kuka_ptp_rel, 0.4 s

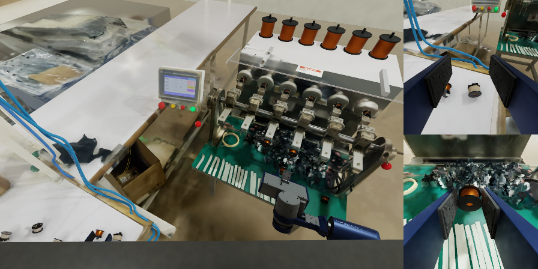R joints -71 68 19 -95 -35 87 98, 513 -322 140, 79 -36 -49, -43 -90 -1, 29. L joints -9 -104 105 -127 32 -22 -7, 255 314 218, 93 -13 -34, -13 -99 0, 47. Torso joints 646. Base. Camera 119 -2 849, 65 1 -76, 0 -100 -2

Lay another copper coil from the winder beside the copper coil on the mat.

R: PTP_REL {A1 -6.68, A2 -12.61, A3 -0.41, A4 0.34, A5 -2.18, A6 -8.12, A7 11.98}
R: GRIP(17.9)
L: GRIP(47.2)
